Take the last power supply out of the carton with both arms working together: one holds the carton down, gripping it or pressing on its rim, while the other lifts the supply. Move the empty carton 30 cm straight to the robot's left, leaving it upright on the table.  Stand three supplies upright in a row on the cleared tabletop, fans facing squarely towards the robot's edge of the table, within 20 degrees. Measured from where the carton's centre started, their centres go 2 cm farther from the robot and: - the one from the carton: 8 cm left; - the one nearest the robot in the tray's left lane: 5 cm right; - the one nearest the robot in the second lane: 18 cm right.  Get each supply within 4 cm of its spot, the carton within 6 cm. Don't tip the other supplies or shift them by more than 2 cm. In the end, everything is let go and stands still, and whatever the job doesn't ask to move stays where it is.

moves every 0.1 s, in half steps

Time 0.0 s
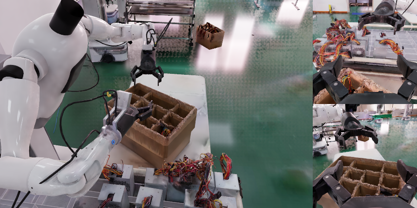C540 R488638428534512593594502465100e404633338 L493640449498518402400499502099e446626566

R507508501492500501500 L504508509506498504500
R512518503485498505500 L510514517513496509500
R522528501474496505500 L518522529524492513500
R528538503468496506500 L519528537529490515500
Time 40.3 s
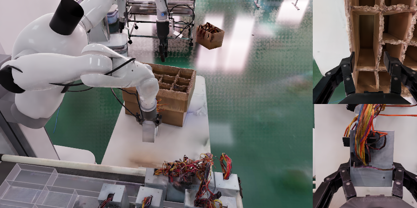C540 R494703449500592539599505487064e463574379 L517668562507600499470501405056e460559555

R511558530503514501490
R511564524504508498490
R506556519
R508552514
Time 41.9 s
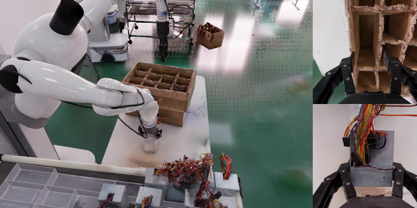C540 R496731455502592540598505482064e466601381 L517668562507600499470501405056e460559555

R506502513
R506500508
R504500505
R504500505
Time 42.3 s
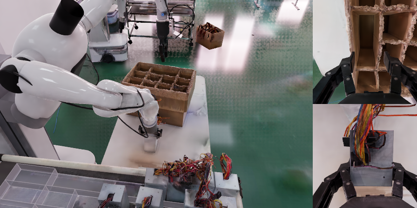C540 R496731455502592540598505482063e466603381 L517668562507600499470501405056e460559555

R503500503
R503500503
R503500503
R503500503
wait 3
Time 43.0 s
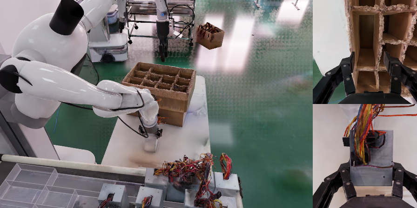C540 R496731456502591541598505482063e466603381 L517668562507600499470501405056e460559555

R502500499500500500522
R500500500500500500522
R499500498498500501519
R495502498498500501506
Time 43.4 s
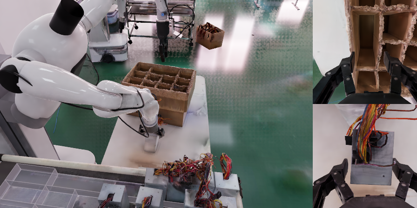C540 R497731456503591540598505482083e466603381 L517668562507600499470501405056e460559555

R495502498
R495502498
hold
hold
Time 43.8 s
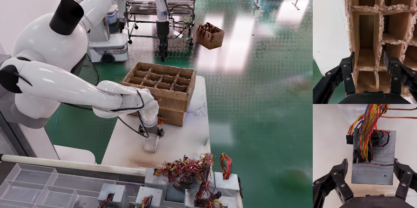C540 R497731456503591540598505482084e466603381 L517668562507600499470501405056e460559555

hold
hold
hold
R498478490
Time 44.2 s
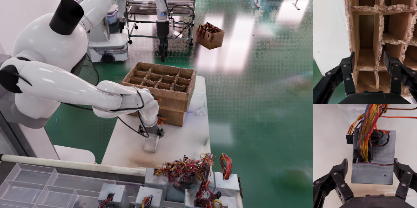C540 R497731456503592540598505482084e466603381 L517668562507600499470501405056e460559555

R498456481
R504426465500498500500
R500408456500496500500e481446447
R497410451498484495500e479456448
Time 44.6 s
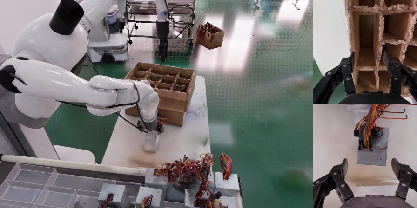C540 R496717450501591540599506484084e464594374 L517668562507600499470501405056e460559555

R495422445496470491500
R493436450496464491500
R494444457497466493500
R491446460497466493500
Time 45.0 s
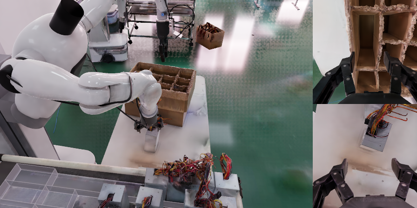C540 R493703440497593537599498512084e461587368 L517668562507600499470501405056e460559555

R493446459497466493500
R493446459497464493500
R491446460495464494500
R491446460496466491500
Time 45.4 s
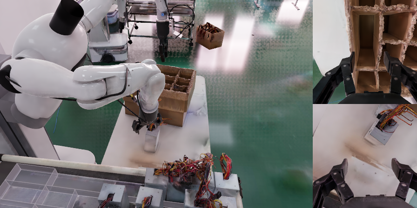C540 R491692431493594533592494538084e460582367 L517668562507600499470501405056e460559555

R492446462496464491500e493478494
R491446460496464491500e495478498
R493446459496464491500
R492448453495464494500
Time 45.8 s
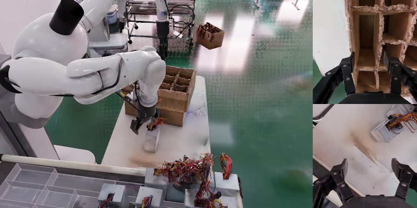C540 R489682424491595529580490560084e458577366 L517668562507600499470501405056e460559555

R490450449495464494500
R486458445495468494500
R486466436496472495500e483462492
R490476443495478498500e485464496
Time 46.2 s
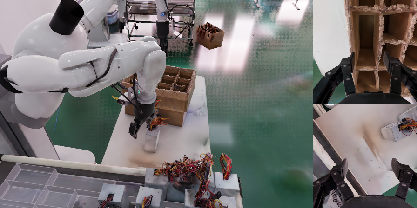C540 R487674412488597523562489578084e456571365 L517668562507600499470501405056e460559555

R490482443495482498500
R487486438495480498500
R486488425496482500500
R491492451497490499500
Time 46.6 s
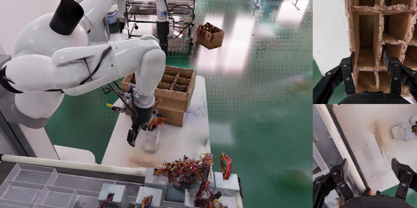C540 R484671399486597518549491587084e453567363 L517668562507600499470501405056e460559555

R491496451496492500500e488478497
R488498440496486500500e488478497
R489498428494488501500
R492500453496494502500
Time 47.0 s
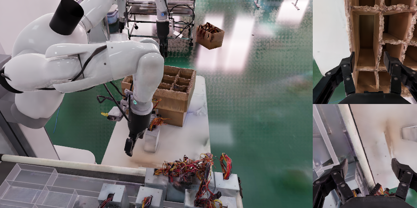C540 R482671388484598514541494591084e451565362 L517668562507600499470501405056e460559555

R492500453496492502500
R488500440496488500500
R487500427496488500500
R491500451498492501500
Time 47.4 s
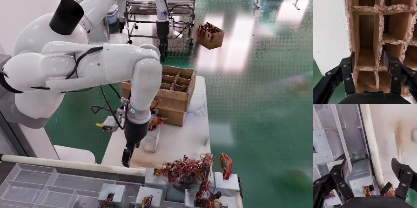C540 R479671376483598510533497594084e449563360 L517668562507600499470501405056e460559555

R492498453496494502500
R489498441496488500500
R487500427494488501500
R491500451496494500500
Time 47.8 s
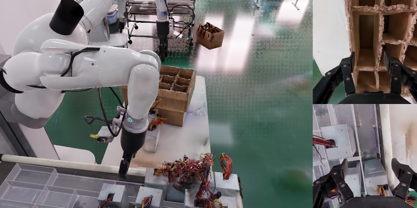C540 R476671364481598505526500597084e448562360 L517668562507600499470501405056e460559555

R493500455496494500500
R493500450497490499500
R491500445496492500500
R492500458498494501500
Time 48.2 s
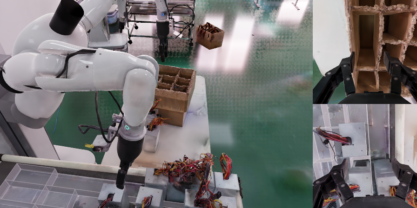C540 R475671355481598502521502598084e446561358 L517668562507600499470501405056e460559555

R495500469498494501500
R496500476
R498500481497496499500
R498500481
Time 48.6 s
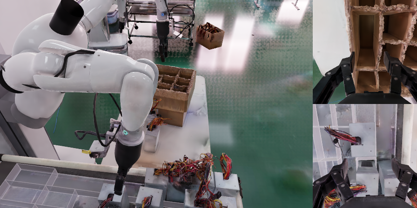C540 R473671350480598500517503598084e446561358 L517668562507600499470501405056e460559555

R501498482498496501500
R500498480e504492509
R498500486500496500500
R501500487
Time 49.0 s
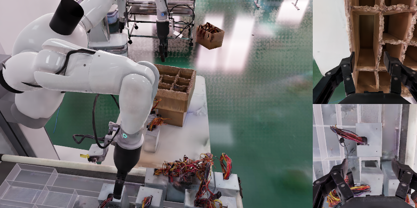C540 R473671347480598499515504599084e447561359 L517668562507600499470501405056e460559555

R502500490
R501500493
Re501492506
Re501492506
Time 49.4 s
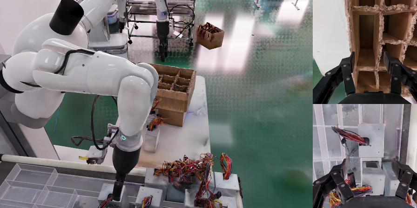C540 R472671346480598499514504599084e447561359 L517668562507600499470501405056e460559555

R506498499
hold
hold
hold
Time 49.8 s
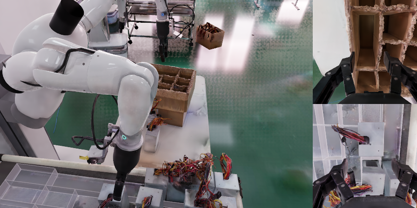C540 R473671346480598499514504599084e447561359 L517668562507600499470501405056e460559555

hold
hold
R496516502499500503500
R491534504501500506500
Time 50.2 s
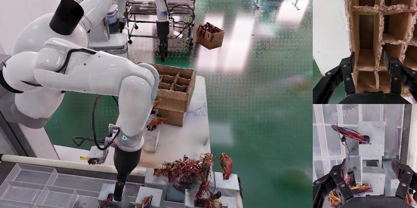C540 R473673346480598499514504599084e448562360 L517668562507600499470501405056e460559555

R482556508502500510500
R481566506503500512500
R489542505503498507500
R489534505502500505500
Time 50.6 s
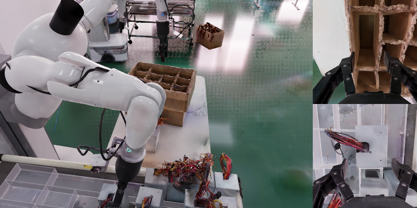C540 R470683346474597500514503599084e452569360 L517668562507600499470501405056e460559555

R489538505
R489530505
R490524502501500502500
R488526499e504514500
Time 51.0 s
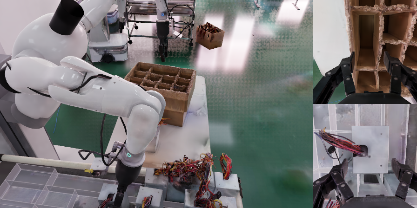C540 R468689347473596501514503599084e452572359 L517668562507600499470501405056e460559555

R487528499502500504500
R492518501e504514500
R492516501
R494514501
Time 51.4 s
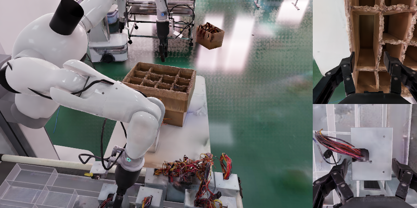C540 R467693347472596502513502599084e453574359 L517668562507600499470501405056e460559555

R491516500
R491516500
R491516500
R493512499
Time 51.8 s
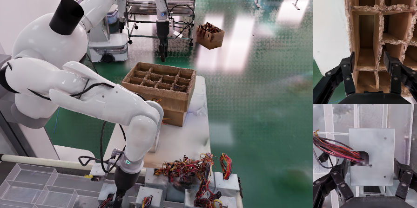C540 R467695347472596502513502599084e452574358 L517668562507600499470501405056e460559555

R493508499
R495504498
R496502500e505508502
R496500500
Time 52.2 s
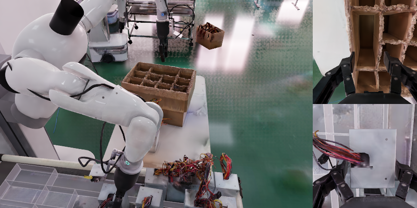C540 R466696347472596502513502599084e452574358 L517668562507600499470501405056e460559555

hold
Re505508502
Re505510502
R498502501501502502460e505510502
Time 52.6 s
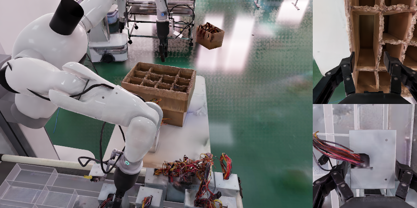C540 R466696347472596502514502599079e452575358 L517668562507600499470501405056e460559555

R498500501501500502460e505510502
R498500501501500502460
R498504496500500500460
R498504496500500500460
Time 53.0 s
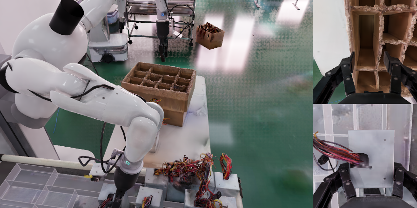C540 R466696348471596502514502599064e453575358 L517668562507600499470501405056e460559555

R498504496500500500460
R498494496
R498486496
R499476498
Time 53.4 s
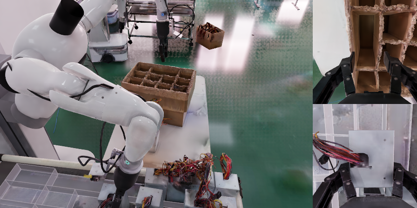C540 R466694347471596503514502599063e452574358 L517668562507600499470501405056e460559555

R499466498
R502444499498500496490
R504424500497500493490
R506406499498500490490
